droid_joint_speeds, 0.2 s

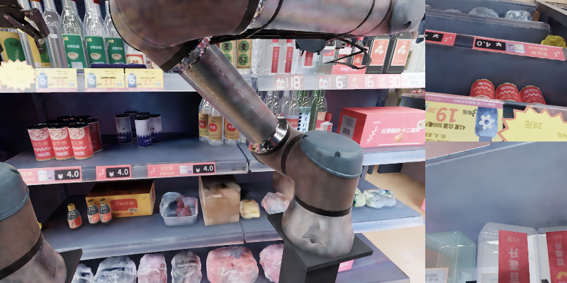R joints 13 -137 136 -140 -44 -29, 380 -510 86, 82 -37 -43, 41 91 0, 51. L joints 73 -126 112 -101 -81 -15, 372 367 66, 45 2 -89, -2 100 2, 88. Camera -330 35 30, 91 -24 -33, -25 -97 0

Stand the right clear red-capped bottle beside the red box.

[-1.13, -0.19, -0.27, 1.46, 0.53, -1.27, 0.87, 0.00, 0.00, 0.00, 0.00, 0.00, 0.00, 0.00]
